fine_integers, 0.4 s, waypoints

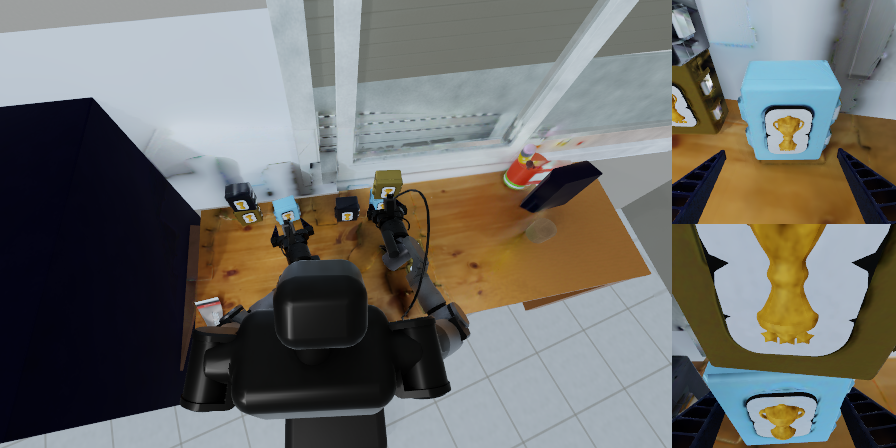R 573 -254 123, 95 10 -31, 11 -99 1, 86. L 512 125 77, 91 27 -31, 28 -96 1, 103. Camera -36 -50 1242, 42 -1 -91, -5 -100 -1
57284,-25432,12283,-24928,-1478,-18135,8601,51160,12488,7726,-23949,-3494,-17384,10264

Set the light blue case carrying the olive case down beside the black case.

57360,-26498,8794,-24977,-1271,-18026,7004,51605,11888,7676,-23923,-3390,-17340,10340
